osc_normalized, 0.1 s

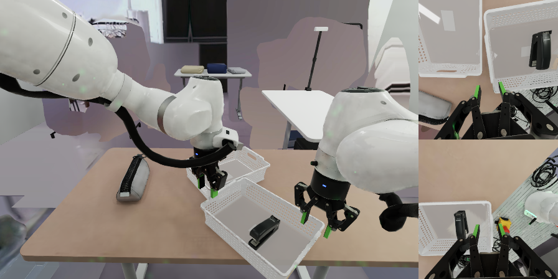R 225 -218 112, 0 1 -100, -75 -66 0, 52. L 374 55 106, 2 -2 -100, -74 -67 0, 52. Camera -155 61 545, 89 -2 -45, -2 -100 1

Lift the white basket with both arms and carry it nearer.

[-0.008, -0.014, -0.003, 0.000, 0.000, 0.000, -0.18, -0.012, -0.015, -0.003, 0.006, 0.010, -0.005, -0.20]
